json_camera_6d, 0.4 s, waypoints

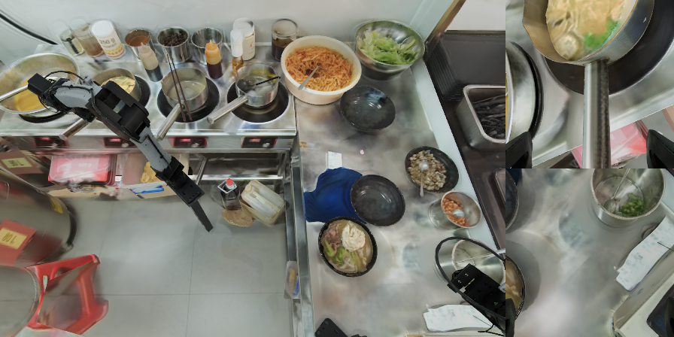R 509 276 591, 34 8 94, 72 62 -31, 98. L -630 -242 996, -21 -20 96, 75 59 28, 77. Camera 965, 0 -44 -90
{"right": {"position": [0.509, 0.276, 0.591], "rotation": [0.611, -0.777, -0.152, 0.715, 0.624, -0.314], "gripper": 0.098}, "left": {"position": [-0.630, -0.242, 0.996], "rotation": [0.624, -0.781, -0.023, 0.753, 0.593, 0.285], "gripper": 0.077}}

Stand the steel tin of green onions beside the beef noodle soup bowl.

{"right": {"position": [0.510, 0.276, 0.590], "rotation": [0.610, -0.777, -0.153, 0.715, 0.624, -0.315], "gripper": 0.098}, "left": {"position": [-0.636, -0.234, 0.992], "rotation": [0.611, -0.791, 0.038, 0.751, 0.594, 0.288], "gripper": 0.078}}
